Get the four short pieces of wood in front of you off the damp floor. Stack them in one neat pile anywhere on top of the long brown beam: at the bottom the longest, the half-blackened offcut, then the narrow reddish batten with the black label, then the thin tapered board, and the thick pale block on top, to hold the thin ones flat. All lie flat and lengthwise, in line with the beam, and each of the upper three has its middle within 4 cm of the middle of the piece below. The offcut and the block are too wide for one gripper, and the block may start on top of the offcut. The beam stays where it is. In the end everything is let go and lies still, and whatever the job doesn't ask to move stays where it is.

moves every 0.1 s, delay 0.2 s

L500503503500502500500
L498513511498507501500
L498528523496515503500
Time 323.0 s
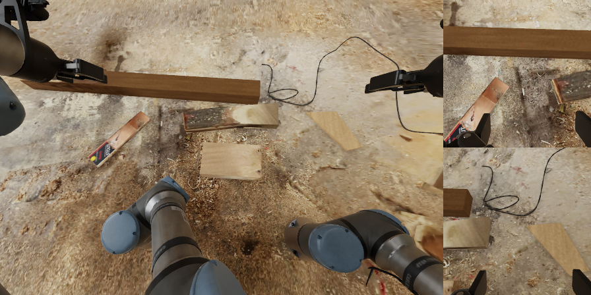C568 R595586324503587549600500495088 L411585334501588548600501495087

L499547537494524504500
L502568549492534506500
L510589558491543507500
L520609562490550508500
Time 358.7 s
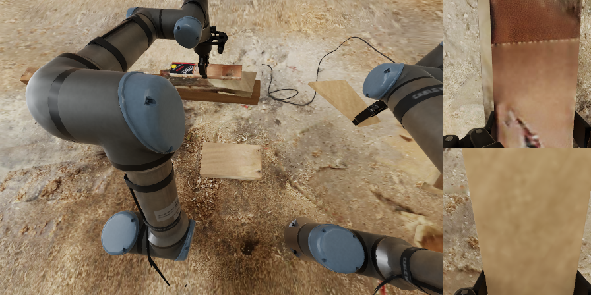C568 R628644337500600500588500547083 L477653407500600500490500401074

hold
L499503500
L499506500
L499509500
L499510500
L500511500
L500510500
L500509500
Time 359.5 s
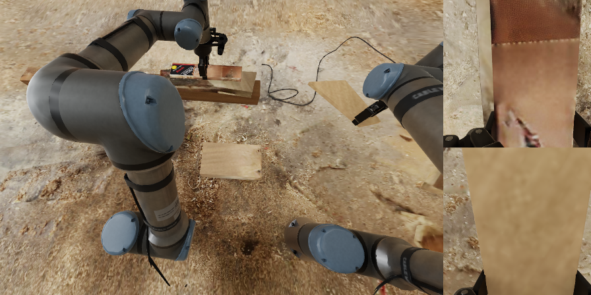C568 R628644337500600500588500547083 L476654407500600500490500401074

L500508500
L500507500
L500507500
L500506501
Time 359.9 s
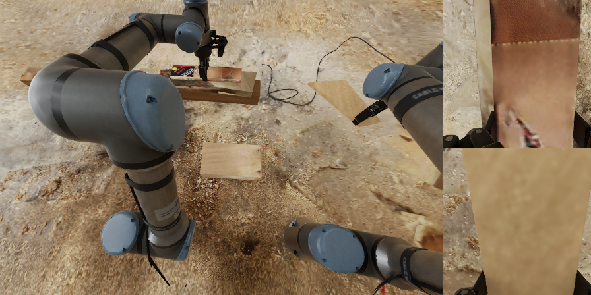C568 R628644337500600500588500547083 L476657407500600500490500400074

L500506501
L500505501
L500505500
L500505500
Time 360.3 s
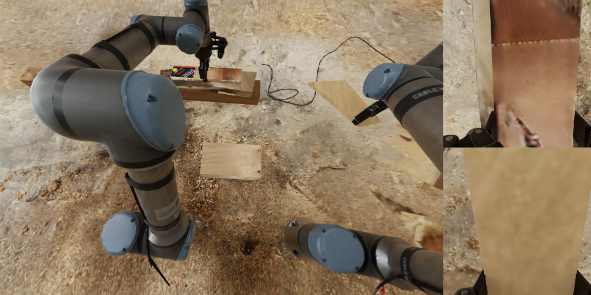C568 R628644337500600500588500547083 L476658407500600500490500400074

L500505500
L500505500
L500505500
L500505500
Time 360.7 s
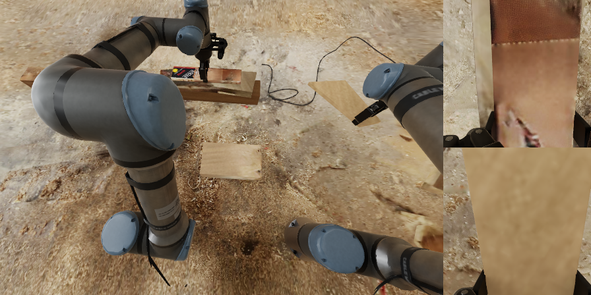C568 R628644337500600500588500547083 L476659407500600500490500400074

L500505500
L500505500
L500504500
L500503500
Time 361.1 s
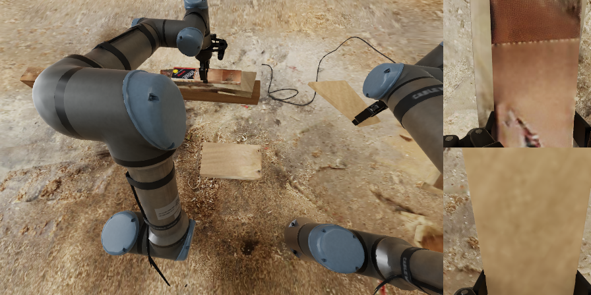C568 R628644337500600500588500547083 L476660407500600500490500400074

L500502500
hold
hold
hold
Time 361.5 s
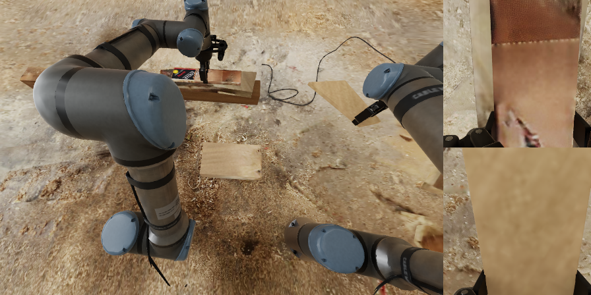C568 R628644337500600500588500547083 L476661407500600500490500400074

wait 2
L500500500500500500514
L500500500500500500514
L500497500500500500514
L500495500500500500514
L499479497500500500514
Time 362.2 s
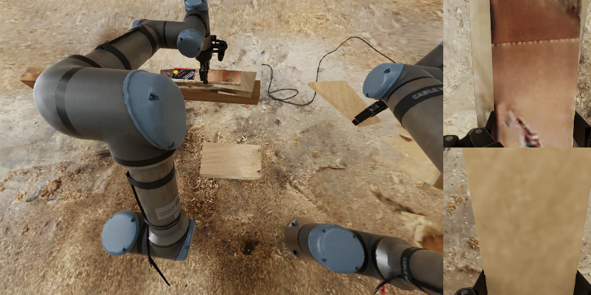C568 R628644337500600500588500547083 L476661407500600500490500400074

L499464495
L498457488
L498455482
L498463481
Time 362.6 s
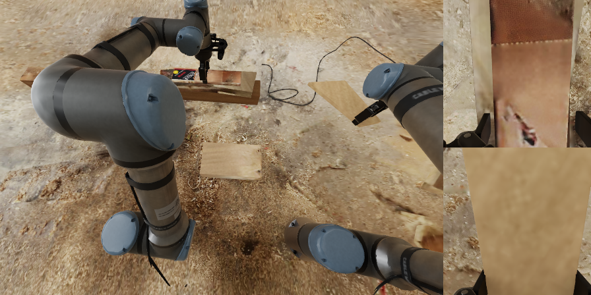C568 R628644337500600500588500547083 L476656406500600499490499400087

L498471482
L498480485
L499486489
L499491493
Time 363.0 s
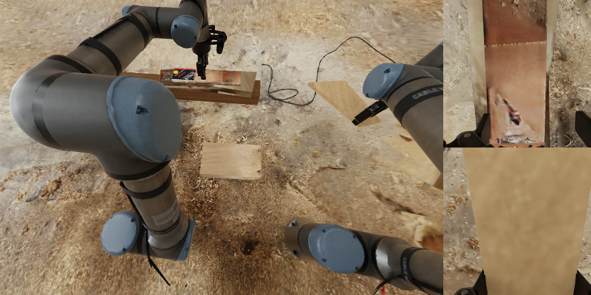C568 R628644337500600500588500547083 L476648402500600500490500400087

L499494495
L500496497
L500497498
L500498499
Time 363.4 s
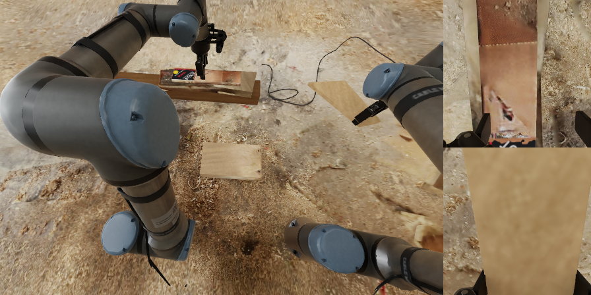C568 R628644337500600500588500547083 L476646400500600500490500400087

hold
hold
hold
hold
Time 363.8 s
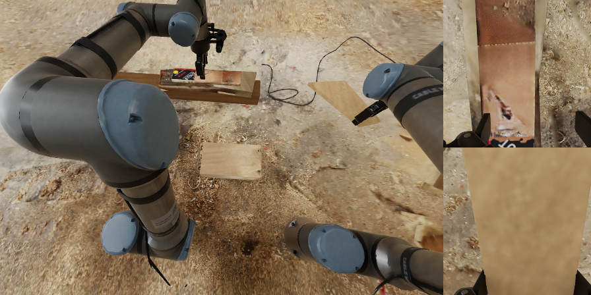C568 R628644337500600500588500547083 L476646400500600500490500400087

L499500498
L496500489500500499500
L492499477500500498500
L487498461499500496500
L482498444499500495500
L479499427499499494500
L478503412499499492500
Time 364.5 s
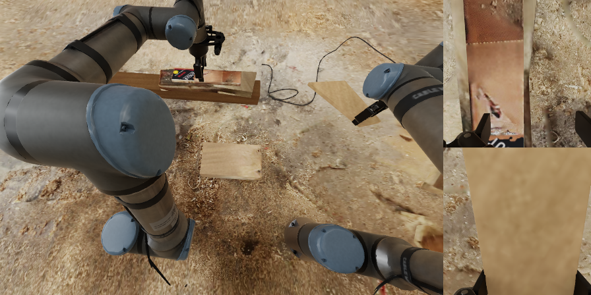C568 R628644337500600500588500547083 L474645395501600499490499400087

L478508399499499491500
L480515389499499491500
L483522381499499490500
L487529377499499490500
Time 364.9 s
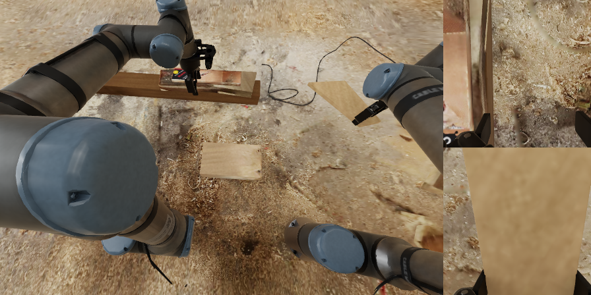C568 R628644337500600500588500547083 L469646375507600498491499400087

L491535377499499490500
L495541381500499490500
L499544388500499491500
L503545399500499492500
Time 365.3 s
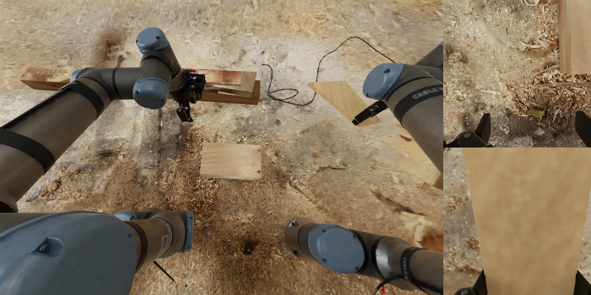C568 R628644337500600500588500547083 L465651346516599497492499400087

L505542413501499493500
L506537430501499494500
L505528449501500495500
L503519468500500497500
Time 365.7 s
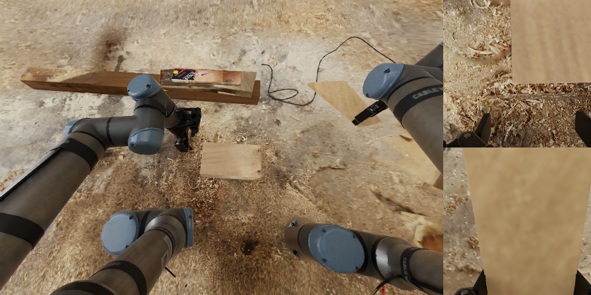C568 R628644337500600500588500547083 L466663318523597498493499400087

L502511482
L501506491
L500503496
hold
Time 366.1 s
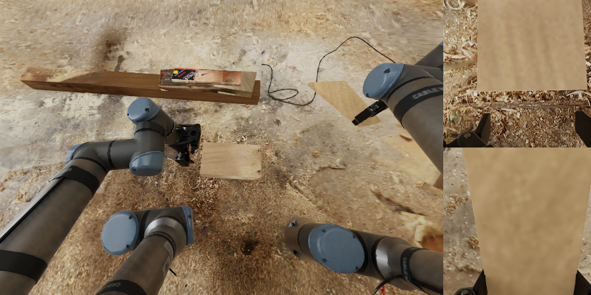C568 R628644337500600500588500547083 L466667311526597498493500400087

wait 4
R496499508500498500490
R482496529500494500490
R458492561500487500490
R426489596500479500490
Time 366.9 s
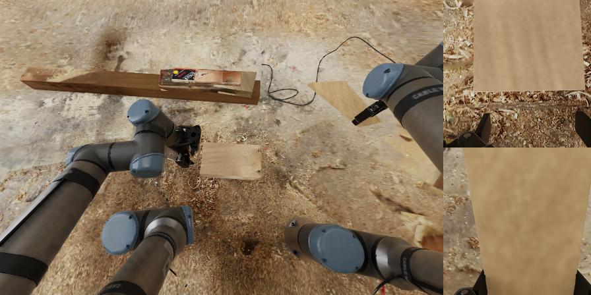C568 R627644338500600500588500548083 L466668310526597498493500400087

R433491584500481500490
R402492604500475500490
R422495578500481500490
R385497595500475500490
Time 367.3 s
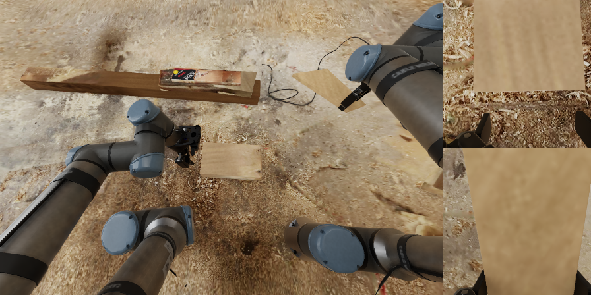C568 R612642358500600500579500561083 L466668310526597498493500400087

R408498572500480500490
R367502585500474500490
R394503564500480500490
R353507571500474500490
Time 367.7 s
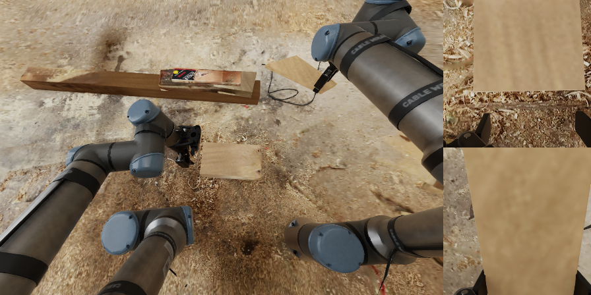C568 R592641376500600500568500573083 L466668310526597498493500400087

R384507552499480500490
R348512552500475500490
R382510536500481500490
R354515533500477500490
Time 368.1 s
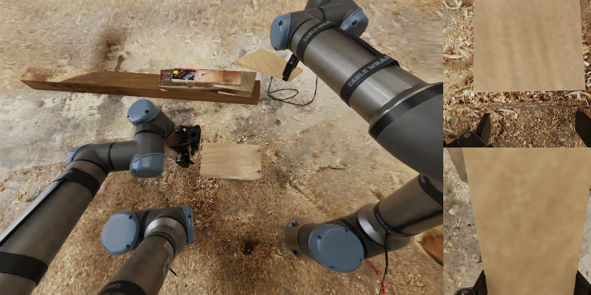C568 R558642394500600500551500586083 L466668310526597498493500400087

R388512522500482500490
R371515517500480500490
R372517509500481500490
R400514505500485500490
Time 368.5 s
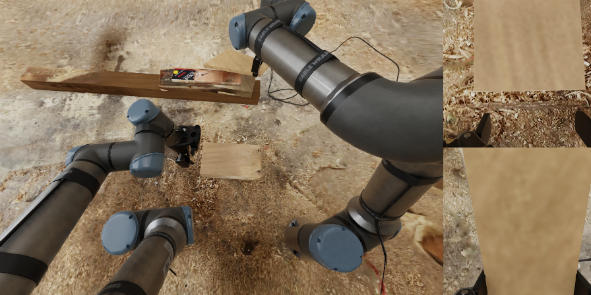C568 R527645401500600500536500593083 L466668310526597498493500400087

R418512501500488500490
R449508500500492500490
R469505500500495500490
R483503500
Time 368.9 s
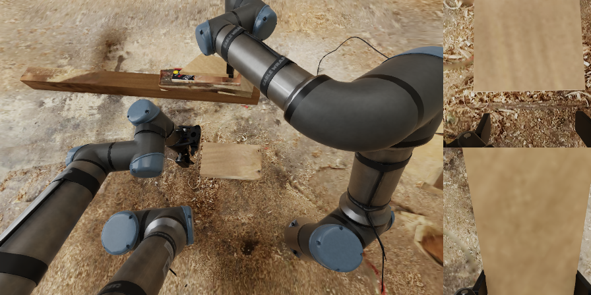C568 R503648402500600500524500597083 L466668310526597498493500400087

R492502500
R496501500
R498501500
hold
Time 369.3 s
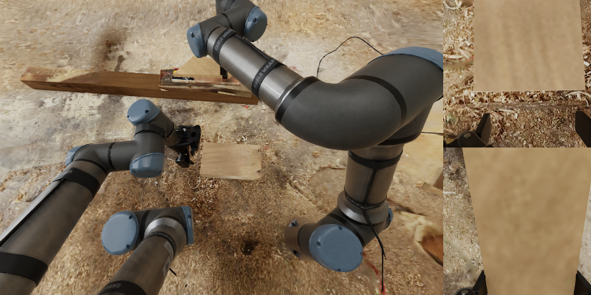C568 R499649402500600500522500598083 L466668310526597498493500400087

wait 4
R501503500
R500506500
R500509500
R501511500
R501511500
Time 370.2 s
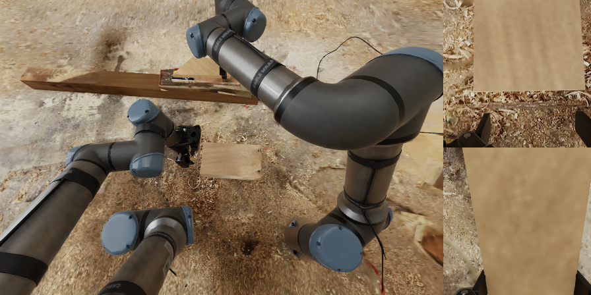C568 R499649402500600500522500598083 L466668310526597498493500400087

R501511500
R501509500
R501509500
R501508500
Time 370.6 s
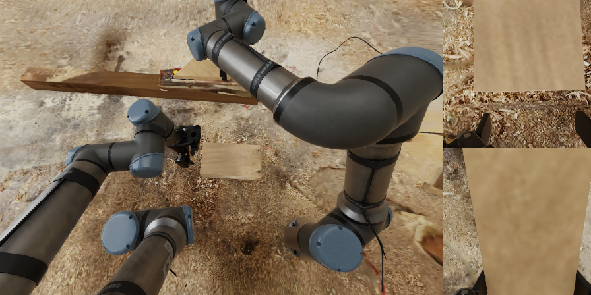C568 R499651402500600500522500598083 L466668310526597498493500400087

R501507499
R501507499
R501506499
R501506500
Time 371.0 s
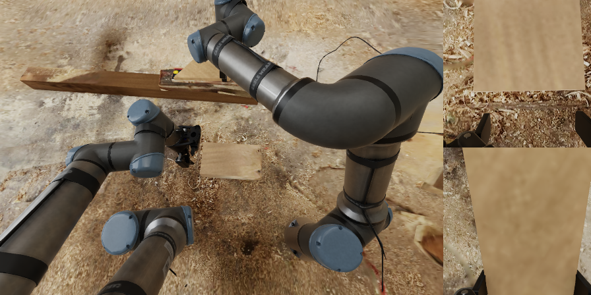C568 R499653402500600500522500598083 L466668310526597498493500400087

R500506500
R500506500
R500506500
R501505500
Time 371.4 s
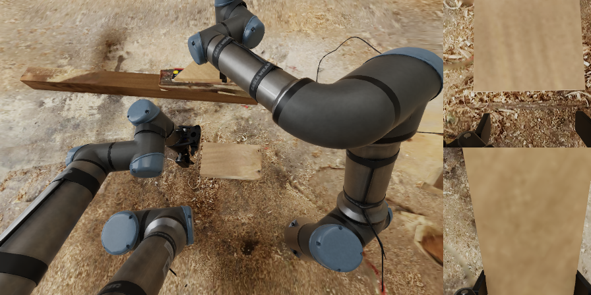C568 R499654402500600500522500598083 L466668310526597498493500400087

R501505500
R501505500
R501505499
R501505499
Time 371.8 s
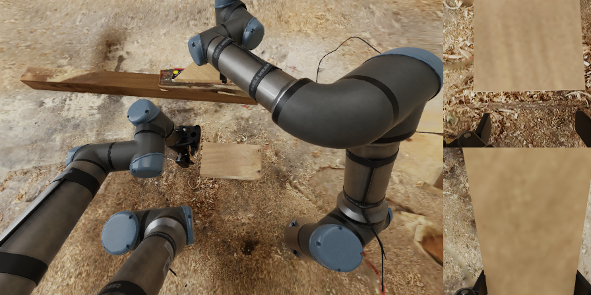C568 R499655402500600500522500598083 L466668310526597498493500400087

R501505499
R501504499
R501503500
R501503500
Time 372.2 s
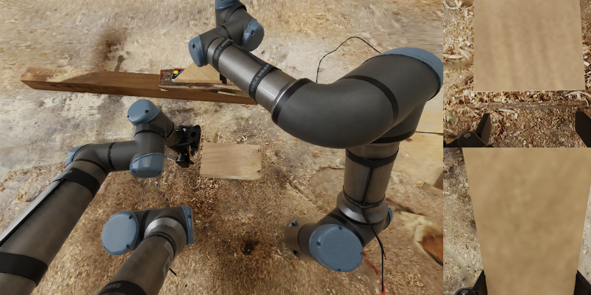C568 R499656402500600500522500598083 L466668310526597498493500400087

R501502500
R501502500
hold
hold
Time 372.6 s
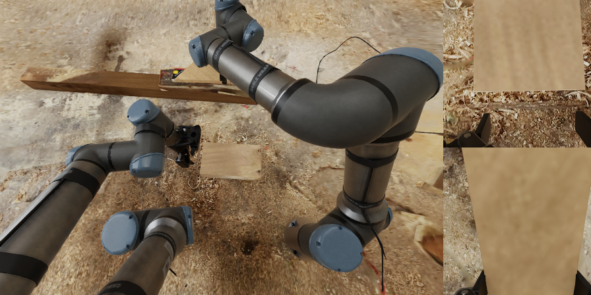C568 R499657402500600500522500598083 L466668310526597498493500400087

hold
R500499500500500500514
R499499500500500500505
R499497500500500500505
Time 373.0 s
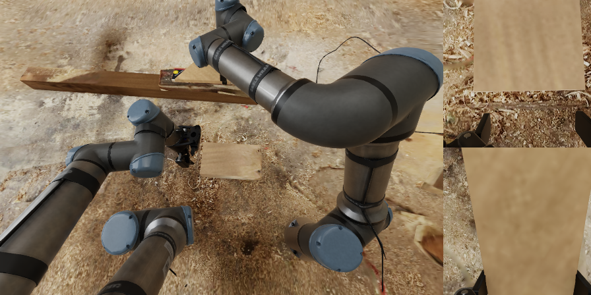C568 R499657402500600500522500598083 L466668310526597498493500400087

R499494500500500500505
R500479497
R501463495
R504457489
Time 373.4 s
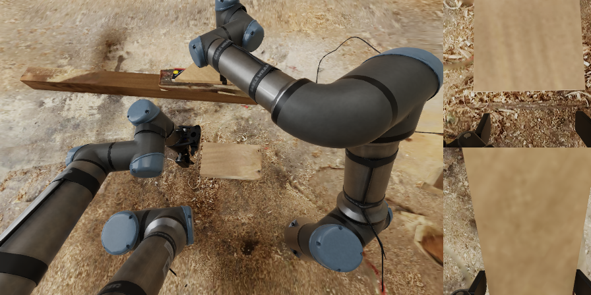C568 R499657402500600500522500598088 L466668310526597498493500400087

R507454483
R507462482
R507470483
R505480486
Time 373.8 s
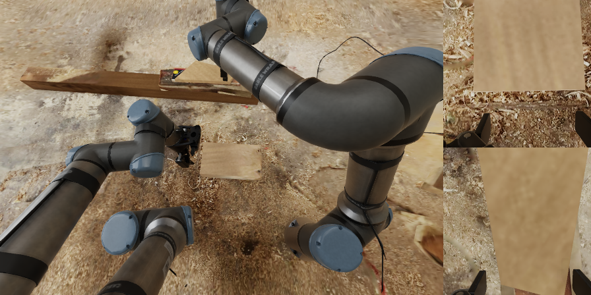C568 R500647400500600500522500598088 L466668310526597498493500400087

R503486490
R502491493
R501494496
R500495498
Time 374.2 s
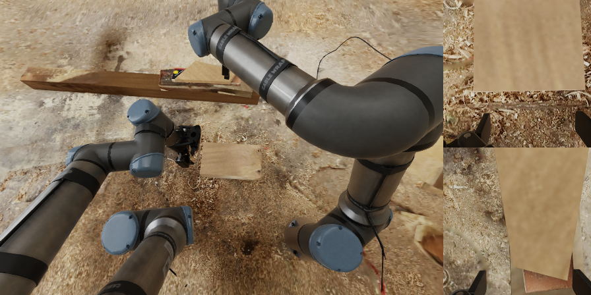C568 R502643397500600500522500598088 L466668310526597498493500400087

R500496498
R499497499
R499497499
hold
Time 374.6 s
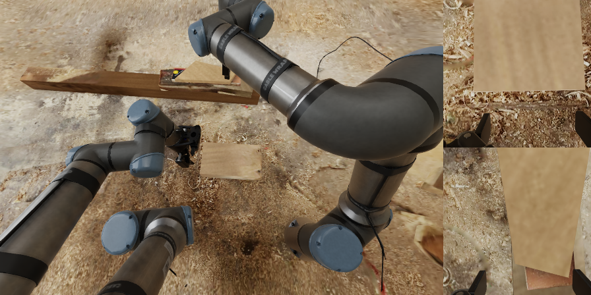C568 R502642396500600500522500598088 L466668310526597498493500400087

hold
hold
hold
hold
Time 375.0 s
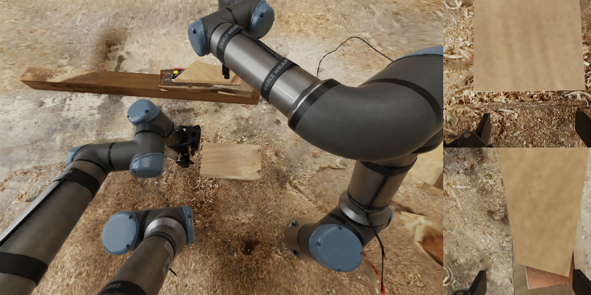C568 R502642396500600500522500598088 L466668310526597498493500400087

hold
R501501498
R503500493
R506499483500499502500
R509497472500499503500
R513497459500498504500
R518498446501497505500
R523500434501497506500
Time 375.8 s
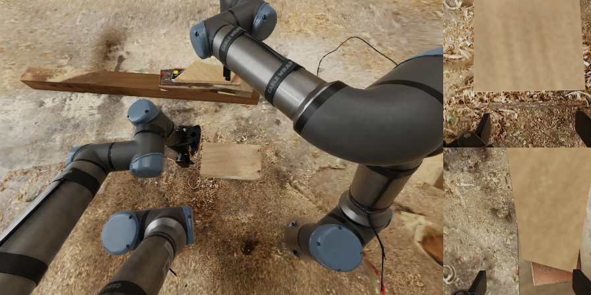C568 R503642391499600500521500598088 L466668310526597498493500400087

R528504423501496507500
R534508413501496508500
R538514404501496508500
R543520398501495509500
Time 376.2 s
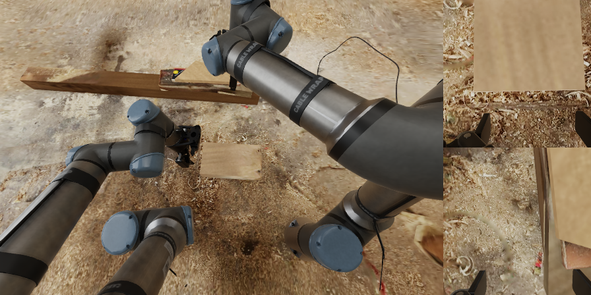C568 R508641378495600501519500598088 L466668310526597498493500400087

R546527393501495509500
R549533391501495509500
R550538391502495509500
R550542394502495508500
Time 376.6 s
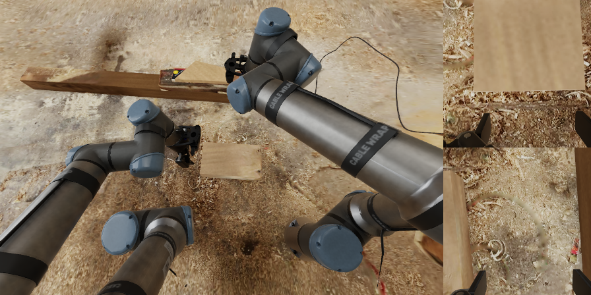C568 R518645354488599501515501599088 L466668310526597498493500400087

R548545399502495508500
R546545407501495507500
R542544417501496506500
R536540428501497506500
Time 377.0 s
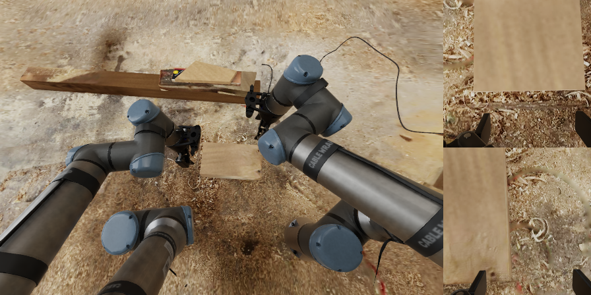C568 R532656325480598502511500599088 L466668310526597498493500400087

R529534442501497505500
R521526458500498503500
R513517473
R508510485
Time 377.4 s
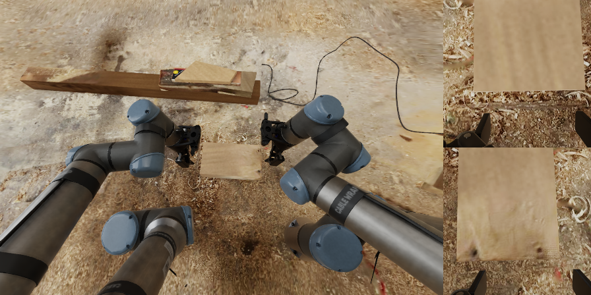C568 R539664310476597502508500600088 L466668310526597498493500400087

R504505492
R502502497
hold
hold
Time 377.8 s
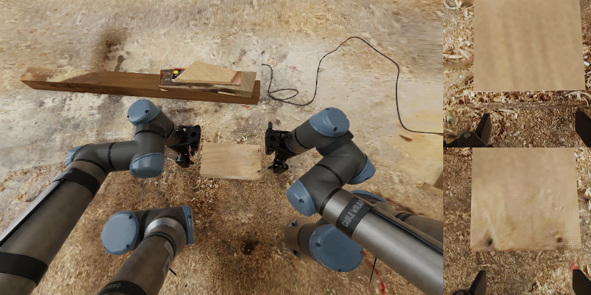C568 R542667305475597502508500600088 L466668310526597498493500400087

hold
R499506500500500501460 L501505500500500500460
R499511500500500501460 L502510500500500500460
R499515500500500500460 L502514500500500500460
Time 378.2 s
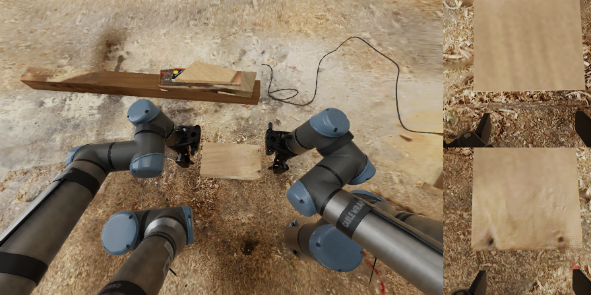C568 R542668305475597502507500600088 L466668310526597498493500400087

R499517500 L502516499
R499517501500499500460 L502517499500499500460
R499515501500499500460 L502515499500499500460
R498513501500499500460 L503513499500499500460
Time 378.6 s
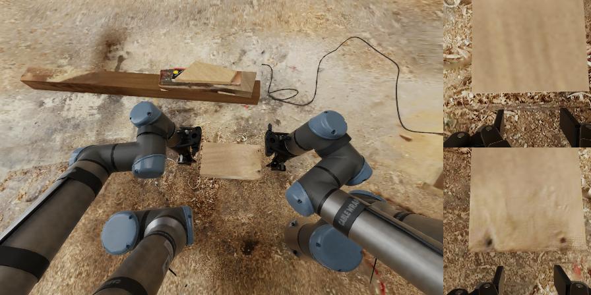C568 R542671305474597502507500600048 L467671310526597498493500400047

R498512501500500500460 L504512499500500500460
R497511500500500500468 L505511499500500500460
R496510500500500500483 L505510499500500500471
R496509500500500500492 L505509499500500500486
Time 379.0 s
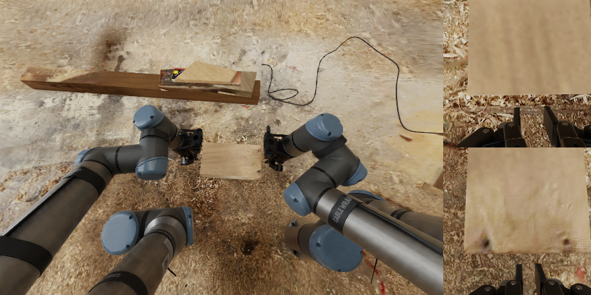C568 R541674305474597502507500600008 L467674310526597498493500400013

R496508500500500500493 L504508499500500500493
R497508501 L504507500
R497507501 L504507500
R497506501 L503506500
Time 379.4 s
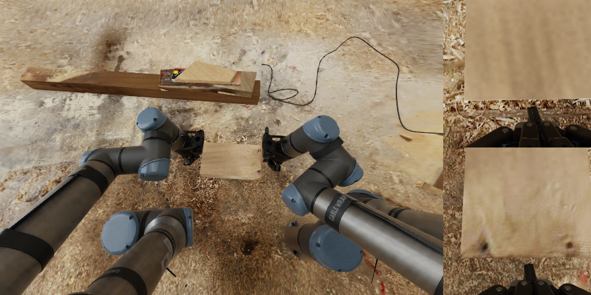C568 R540676305474597502506500600000 L469676310526597498493500400000

R497506500 L503506500
R498505500 L503505499
R498505500 L503504499
R499504500 L501504499
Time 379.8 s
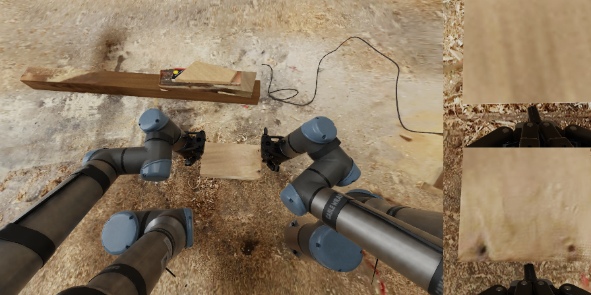C568 R540677305474596502506500600000 L469677310526597498493500400000

R500504500 L500504500
R500503500 L500503500
R499502501 L501502500
R498501501 L502501500
